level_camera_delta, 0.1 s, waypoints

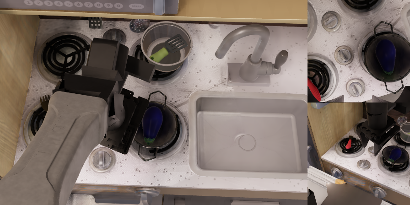R -86 718 239, 6 96 26, 92 5 -38, 53. Camera 798, 0 91 41, 100 0 0

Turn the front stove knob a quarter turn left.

R485536495489508501502
